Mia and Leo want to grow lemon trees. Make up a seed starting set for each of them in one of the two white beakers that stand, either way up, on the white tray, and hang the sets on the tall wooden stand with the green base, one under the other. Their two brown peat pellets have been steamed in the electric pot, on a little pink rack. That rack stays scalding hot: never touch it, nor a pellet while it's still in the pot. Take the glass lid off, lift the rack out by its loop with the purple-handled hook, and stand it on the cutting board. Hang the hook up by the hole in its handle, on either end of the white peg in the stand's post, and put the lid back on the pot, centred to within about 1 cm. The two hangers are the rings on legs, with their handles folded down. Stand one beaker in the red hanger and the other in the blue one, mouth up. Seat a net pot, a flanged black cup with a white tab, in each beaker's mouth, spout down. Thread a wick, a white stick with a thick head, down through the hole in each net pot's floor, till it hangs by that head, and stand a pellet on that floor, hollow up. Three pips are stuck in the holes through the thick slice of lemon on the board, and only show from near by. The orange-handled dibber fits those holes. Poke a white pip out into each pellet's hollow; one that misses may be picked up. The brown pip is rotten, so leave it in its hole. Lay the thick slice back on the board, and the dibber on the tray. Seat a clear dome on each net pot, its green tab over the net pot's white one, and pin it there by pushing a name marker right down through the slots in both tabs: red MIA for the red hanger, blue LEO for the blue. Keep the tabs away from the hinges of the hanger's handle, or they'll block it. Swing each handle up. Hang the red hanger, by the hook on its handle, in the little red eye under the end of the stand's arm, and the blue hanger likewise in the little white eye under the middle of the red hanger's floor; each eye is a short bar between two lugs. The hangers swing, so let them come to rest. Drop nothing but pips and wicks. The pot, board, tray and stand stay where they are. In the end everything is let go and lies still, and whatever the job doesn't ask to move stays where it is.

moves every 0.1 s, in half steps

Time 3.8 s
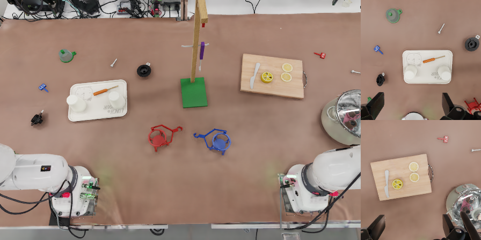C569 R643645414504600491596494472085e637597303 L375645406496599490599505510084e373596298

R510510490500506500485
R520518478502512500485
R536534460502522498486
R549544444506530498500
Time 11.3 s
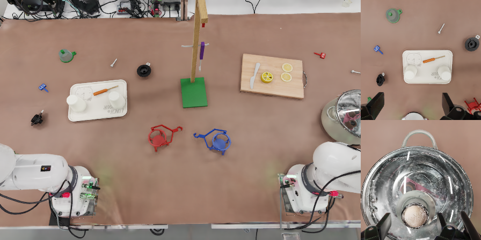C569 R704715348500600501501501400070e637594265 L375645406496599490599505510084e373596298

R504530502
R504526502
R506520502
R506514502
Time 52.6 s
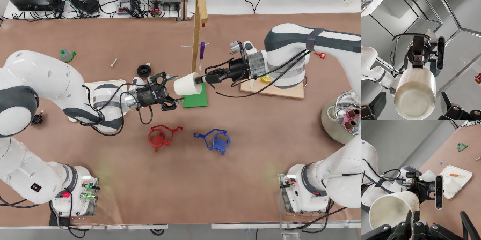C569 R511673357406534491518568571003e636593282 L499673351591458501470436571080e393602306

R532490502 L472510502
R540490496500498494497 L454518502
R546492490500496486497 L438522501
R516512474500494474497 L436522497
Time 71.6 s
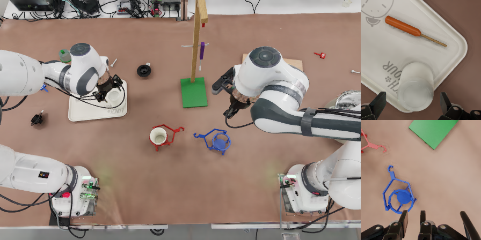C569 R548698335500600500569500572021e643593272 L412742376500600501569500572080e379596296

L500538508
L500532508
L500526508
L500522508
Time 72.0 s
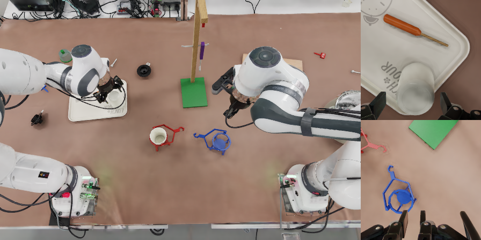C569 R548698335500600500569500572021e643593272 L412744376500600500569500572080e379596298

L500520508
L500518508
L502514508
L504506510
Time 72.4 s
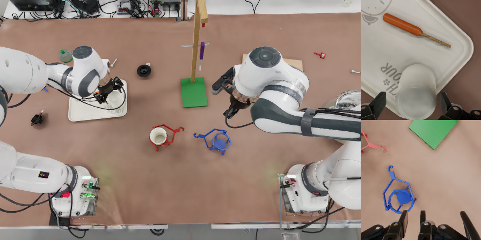C569 R548698335500600500569500572021e643593272 L411746376500600499569501572080e380597300

L504500508
L504498506
hold
L500496498
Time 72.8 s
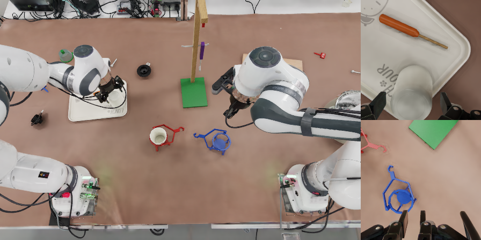C569 R548698335500600500569500572021e643593272 L412747378500600500569500572080e380597301

L498498496
L498498496
L498498496
L498498496
L498498496
L498498496
L498498496
L498498496500500500460
L498498496500500500460
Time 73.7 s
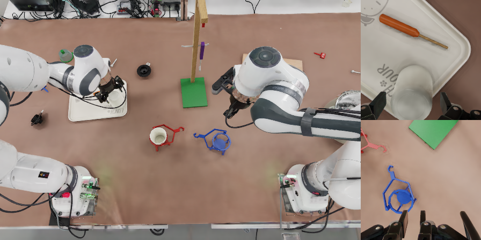C569 R548698335500600500569500572021e643593272 L412747378500600499569500572072e380597301

L498498496500500500460
L498498496500500500460
L500498494500502500460
L500498494500502500460
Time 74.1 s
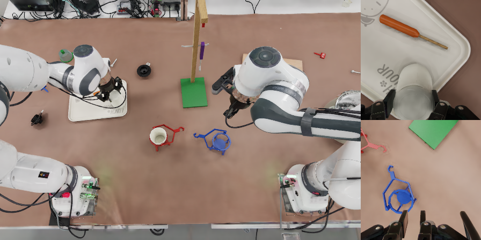C569 R548698335500600500569500572021e643593272 L412747378500600500569500573055e380597301

L500498496500502500460
L500498496
L500498494
L500498496
L500498496
L500498494
L500498494
L500498496
hold
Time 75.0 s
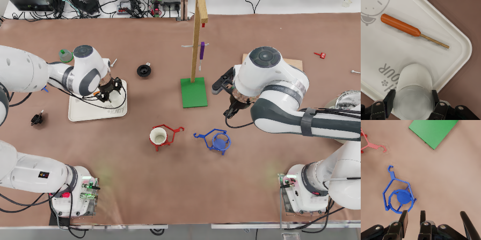C569 R548698335500600500569500572021e643593272 L412747377500600499569501572055e380597301

hold
hold
L502498504
L502498504
L502498504
L502498504
L502498504
L502498504
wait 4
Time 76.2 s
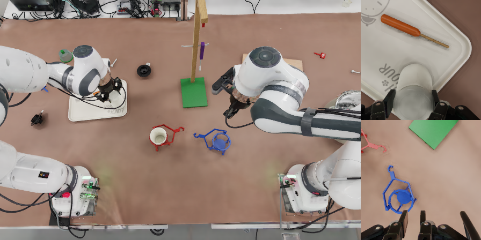C569 R548698335500600500569500572021e644593273 L412746377500600499570500572055e380597300

R496490504496504504514 L502484502
R490480506492508510514 L502466502
R480460512484518518513 L510442510500498494490
R472442518478524524500 L520422516498498488490
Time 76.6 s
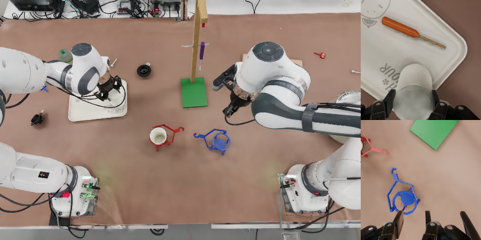C569 R546696335495600496573507568035e644593273 L412742378501600500570499572055e379596298

R468432522476526528500 L542424530498498474490
R470428520476524530500 L560436543498498464490
R480440512480518524500 L556460541498498466490
R482440510482516524500 L564470541496498464490
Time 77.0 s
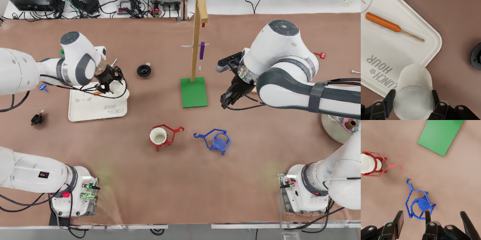C569 R541688340479597487581524554034e645593274 L419732383516599501569488572055e379595293

R480438508482516526500 L572472541494498460490
R484442504484514524500 L566478537494498464490
R484436508484516528500 L572476537494498462490
R482432508484518530500 L580474537494498458490
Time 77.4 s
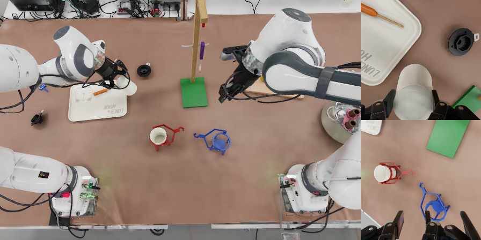C569 R537681342466592482582538542034e646593275 L429725386535594501565475572055e379595293

R484438508488514528500 L572482533494498462490
R480432512490518532500 L580476531496498458490
R474426514490522536500 L588470531494498452490
R470418518490526542500 L598460525495498446490
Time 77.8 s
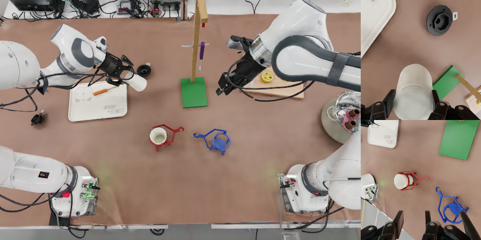C569 R532672345451585481580553529034e649594274 L442718387554584500558462572055e379595294

R470416518490528544500 L602454523495498444490
R472416518492530546500 L602452517497496444490
R474418514494530546500 L600452513497496444490
R476420510496530546500 L598452505497496444490
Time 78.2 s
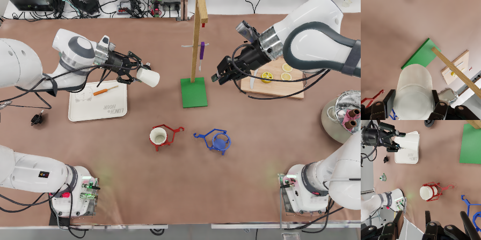C569 R526660350430571487570571511034e653594273 L458707386576565500545447572055e379595295

R476422508498528546500 L594450501497496444490
R476438504500522540500 L586454499497496446490
R478452502502518532500 L580460497496496450490
R482468498504510524500 L560474499494496460490
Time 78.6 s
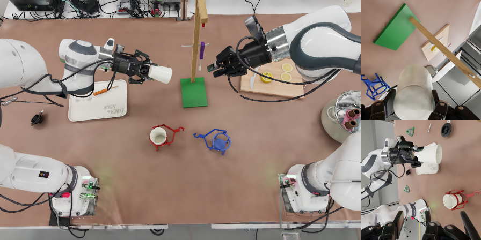C569 R521652353418557496557582500034e656595272 L472697383591542499530437571055e380596296

R480486496506504516500 L554478493494496462490
R478500494506500510500 L556476487494494460490
R480504494506500506500 L546482486494494464490
R486504498506498504500 L548482478494494462490
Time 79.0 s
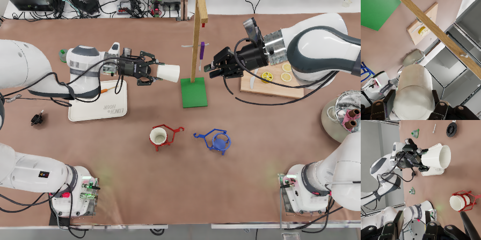C569 R518651351415553497553585499034e657595273 L481690378597523498517432571055e381596297

R490502502506498502500 L550478474494494460490
R494500504506498502500 L544484478494494464490
R496500506506498504500 L544484470494494464490
R496498506506498504500 L546480466494494460490
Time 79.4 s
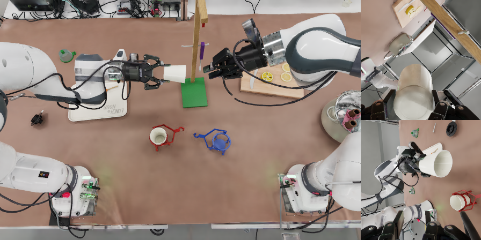C569 R518652351415553497553585498034e656595273 L487684373600506498506430571055e381597298

R496498506506498504500 L540486470494494466490
R496500504506498502500 L538488462494494464490
R496500502 L538486458492494462490
L532490462492494464490
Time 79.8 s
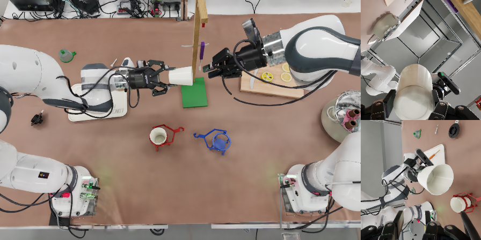C569 R517652352415552498552585501034e656595273 L494676363599484498490431571055e383597300

L526498462492494468490
L518504470492494472490
L514506476492494476490
L512508482492494478490
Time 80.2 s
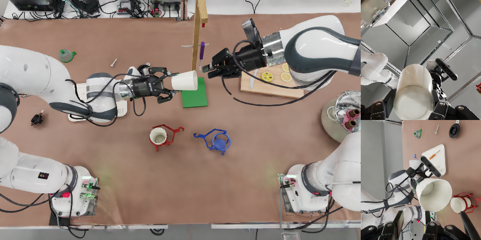C569 R517652352415552498552585502034e656595273 L497672356595470497481433572055e385599303

L510510488492492484490
L510514494492492486490
L508516496492494488490
L506516496494494488490
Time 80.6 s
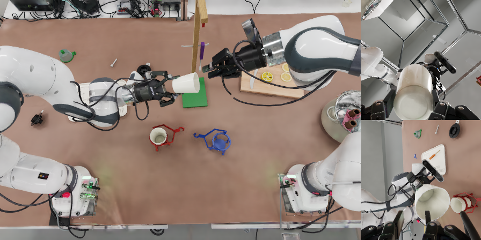C569 R517652352415552498552585502034e656595273 L498671352593463497476434571055e386600305

L506516498492494490490
L508516498492494490490
L508518500492494492490
L506520504492494494490
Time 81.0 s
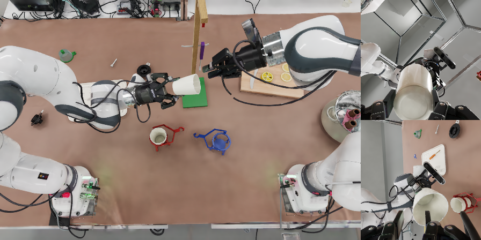C569 R517652352415552498552585502034e656595273 L498670350591459497473435571055e387600307

L504522510492494496490
L504522512492492498490
L504522514492492498490
L504522512492494498490
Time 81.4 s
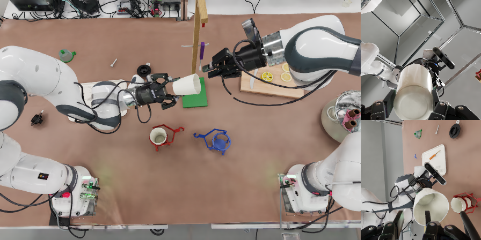C569 R517651352415552498552585502034e656595273 L499670350591458499472436572055e387601308

L504520510494496498490
L502516508
L502508506
L502500504
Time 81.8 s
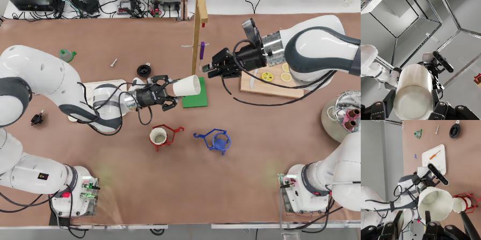C569 R517651352415552498552585502034e656595273 L499673351591458502470438573055e388602310

L502494504
L504492504
L502494502
L502496502
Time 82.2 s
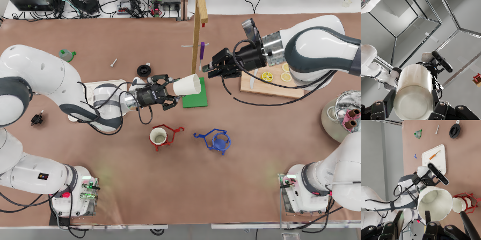C569 R517651352415552498552585502034e656595273 L499673351590457502469438573055e388602311

hold
hold
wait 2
R490506500
R478514498500502500500
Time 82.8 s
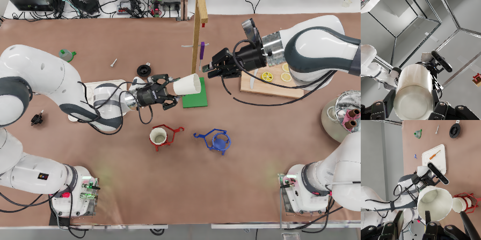C569 R517652352414552498552586501034e655595274 L499672352590457501469438572055e388602311

R466522498
R458528498502504498500
R466522500
R468518502
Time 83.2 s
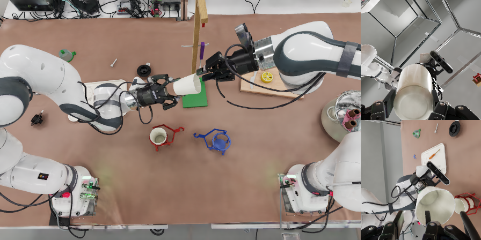C569 R512655351415552499552585499034e652594276 L499672352590457501469438572055e388602311

R472514504
R480508504
R482508504
R482508502
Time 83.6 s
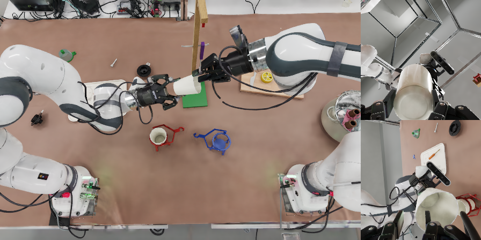C569 R509657351415552499552585499034e649594277 L499673352590457501470438572055e388602311

R482508502
R480508502
R480510502
R480510502
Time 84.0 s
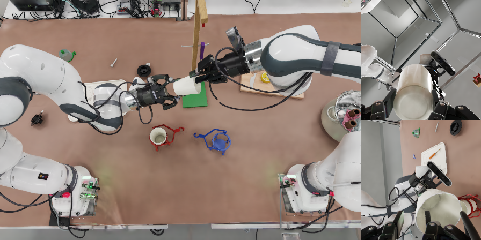C569 R506658351415552499552585499034e647593279 L499673352590457501470438572055e388602311

R484508502
R490504502
R494500502
hold
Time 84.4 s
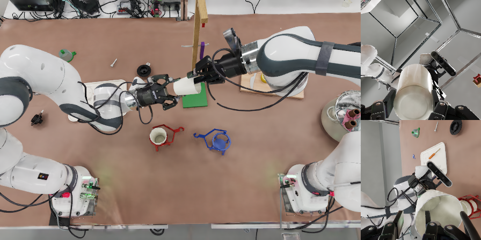C569 R505659351415552499552585499034e645593279 L499673352590457501470438573055e388602310

hold
hold
hold
hold
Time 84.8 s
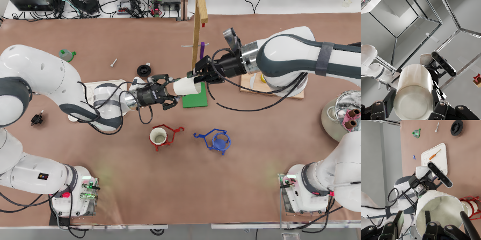C569 R505659351415552500552585500034e645593279 L499673351590457501470438573055e388602310

hold
hold
hold
hold
R502500502500500500466
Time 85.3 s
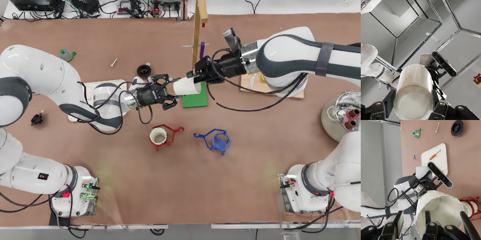C569 R505659351415552500552585501034e645593279 L499673351591458501470438573055e388602310

R502500502500500500466
R502500502500500500466
R502500502500500500481
R500496500500500500495
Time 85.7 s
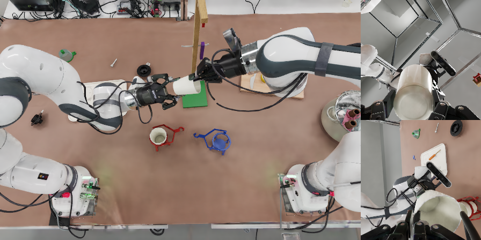C569 R505660351415553500553585500005e645593279 L499672352591458501470438572056e388602310

R500496500500500500495 L502502496
R500496500500500500495 L502502496
R500496500 L502502496
R500496500 L502502496
R500496500 L502502496
R500496500 L502502496
R500496500 L502502496
R500496500 L502502496
R500496500 L502502496
L502502496
hold
R500496500
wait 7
L502502498500500500524
R500496500 L502502498500500500524
